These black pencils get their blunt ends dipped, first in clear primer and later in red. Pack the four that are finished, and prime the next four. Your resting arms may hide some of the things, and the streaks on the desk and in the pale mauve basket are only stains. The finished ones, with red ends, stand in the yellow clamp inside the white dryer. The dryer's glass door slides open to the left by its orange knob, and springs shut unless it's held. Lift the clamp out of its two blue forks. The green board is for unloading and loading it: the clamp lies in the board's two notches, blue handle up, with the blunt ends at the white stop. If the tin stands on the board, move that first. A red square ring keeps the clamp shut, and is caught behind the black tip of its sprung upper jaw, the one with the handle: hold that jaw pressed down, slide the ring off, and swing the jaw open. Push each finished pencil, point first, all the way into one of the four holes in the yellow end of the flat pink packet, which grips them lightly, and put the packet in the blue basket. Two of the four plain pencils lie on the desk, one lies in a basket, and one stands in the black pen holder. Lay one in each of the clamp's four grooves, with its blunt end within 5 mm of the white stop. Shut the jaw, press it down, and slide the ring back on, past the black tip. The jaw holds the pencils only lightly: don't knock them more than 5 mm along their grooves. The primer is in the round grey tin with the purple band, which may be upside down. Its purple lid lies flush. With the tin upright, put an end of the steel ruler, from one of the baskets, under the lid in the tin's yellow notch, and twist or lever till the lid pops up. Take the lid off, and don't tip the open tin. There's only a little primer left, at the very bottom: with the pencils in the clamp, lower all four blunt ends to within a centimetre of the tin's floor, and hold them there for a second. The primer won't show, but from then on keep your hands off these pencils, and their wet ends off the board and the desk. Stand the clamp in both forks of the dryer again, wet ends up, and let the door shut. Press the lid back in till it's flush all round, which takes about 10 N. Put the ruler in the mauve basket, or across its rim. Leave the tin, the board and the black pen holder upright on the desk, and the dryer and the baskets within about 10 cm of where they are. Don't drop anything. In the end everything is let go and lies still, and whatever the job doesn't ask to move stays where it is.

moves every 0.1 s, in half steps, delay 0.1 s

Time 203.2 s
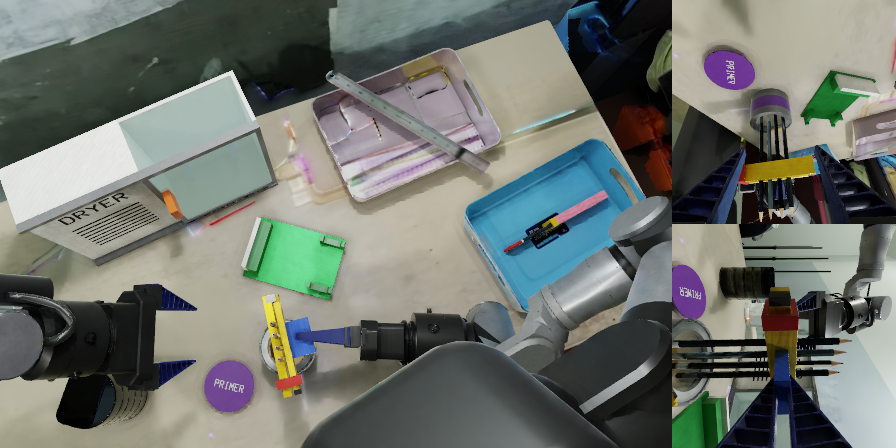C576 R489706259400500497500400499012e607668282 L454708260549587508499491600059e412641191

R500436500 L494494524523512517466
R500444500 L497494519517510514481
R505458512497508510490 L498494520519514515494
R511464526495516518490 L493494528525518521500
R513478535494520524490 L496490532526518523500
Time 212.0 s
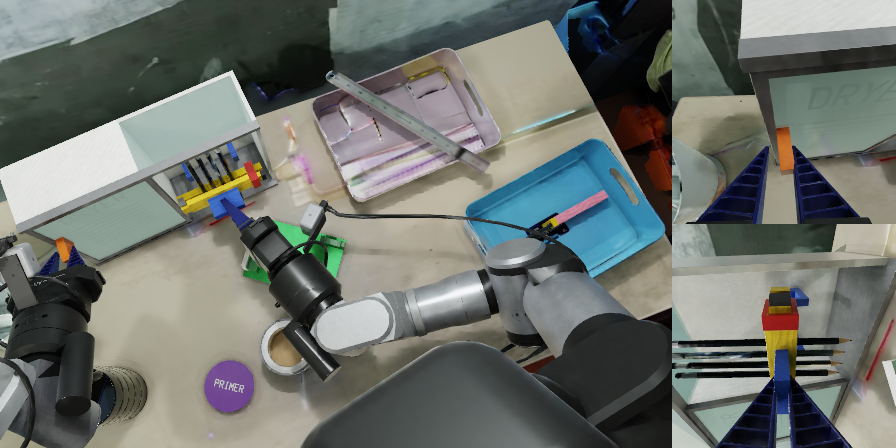C576 R459719316439516578507599486012e568687273 L402710292472558577594500534025e411641179

R480500544
R483498539
R481502538
R488498534
R490502526
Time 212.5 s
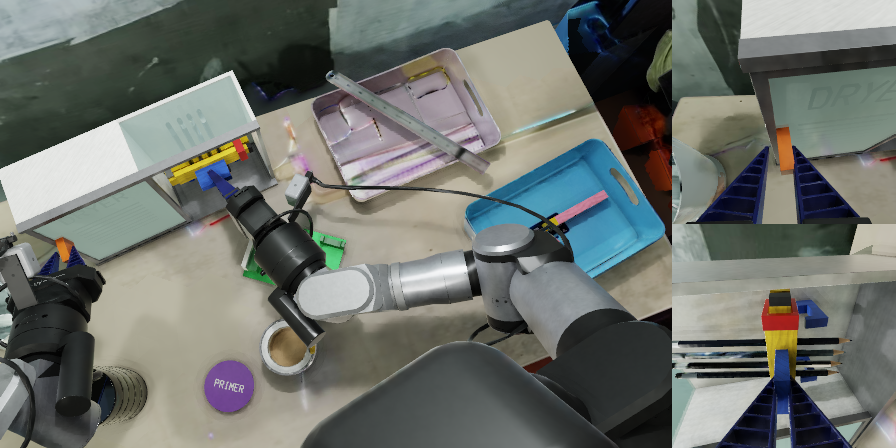C576 R453719328439515578507599486012e562684277 L402710292472558577594500534025e411641179

R489502524
R491500520
R497508510
R501514503
R502514501
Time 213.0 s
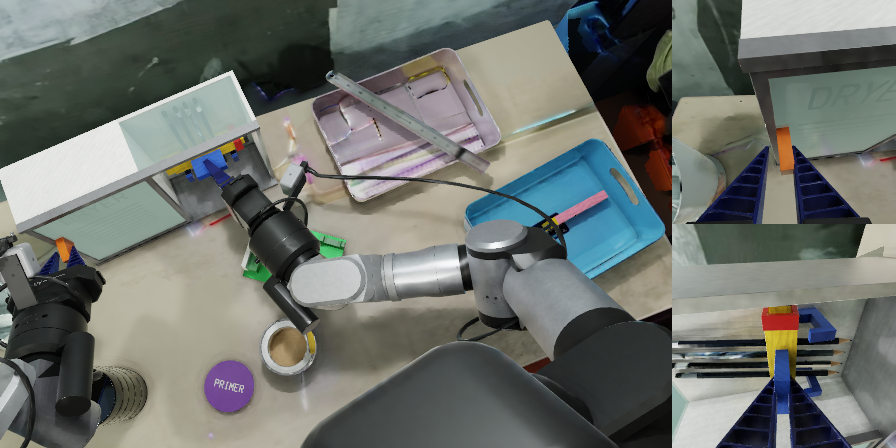C576 R451720332439515578507599486012e559683278 L402710292472558577594500534025e411641179

R500514500
R499516497
R501516498
R503518499
R503516499
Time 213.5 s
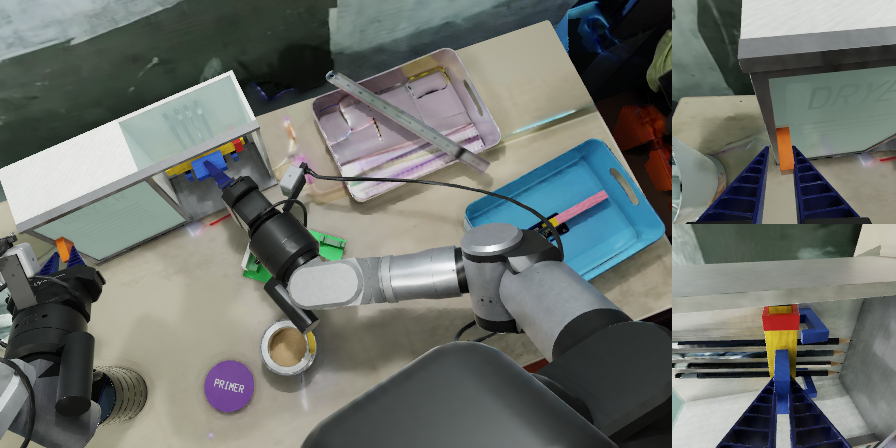C576 R451721332439514578506599487012e558683277 L402710292472558577594500534025e411641179

R503516499
R505516498
R505516498
R505516498
R505516498
R505516498
R505516498
R505514498500500500490
R505512498502500501490
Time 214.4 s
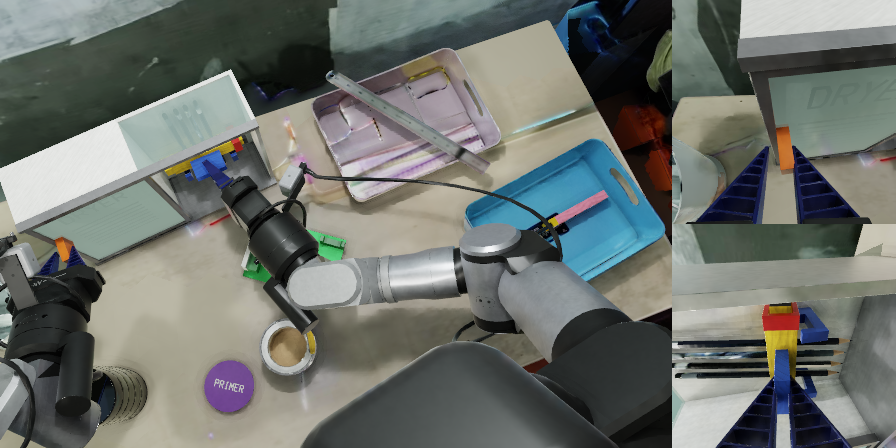C576 R451721332439513578506599487012e558683277 L402710292472558577594500534025e411641179

R505512498504500500490
R505510498504500500490
R505512498
R504512500
R504512500
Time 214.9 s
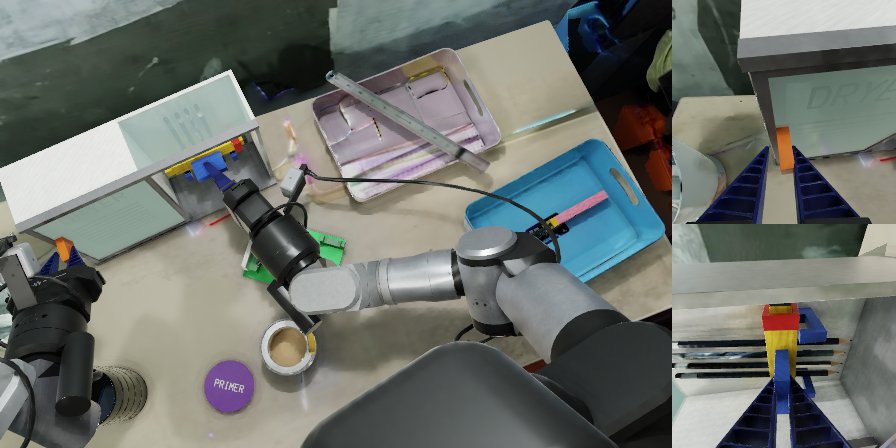C576 R451722331438510578504600491012e557684276 L402710292472558577594500534025e411641179

R504512500
R504512500
R506510501
R506510501
R504512500
R504510500
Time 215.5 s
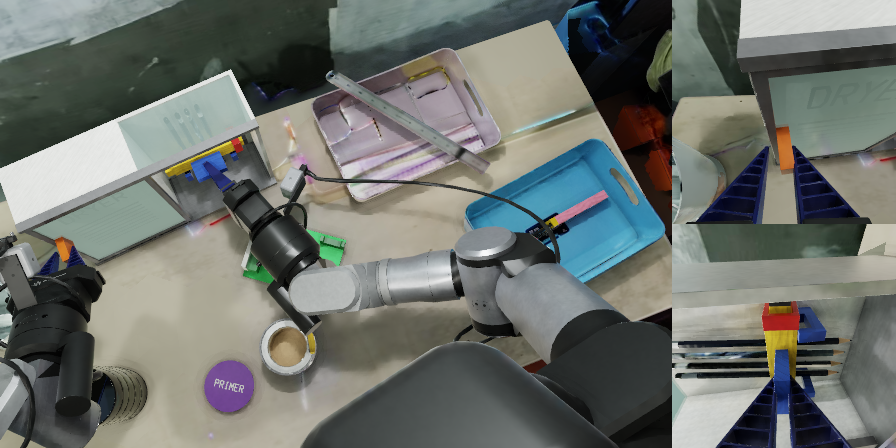C576 R451722331438509578504600491012e557684276 L402710292472558577594500534025e411641179

R506510501
R507510499
R507510495
R506506494
R505504498
R504506500
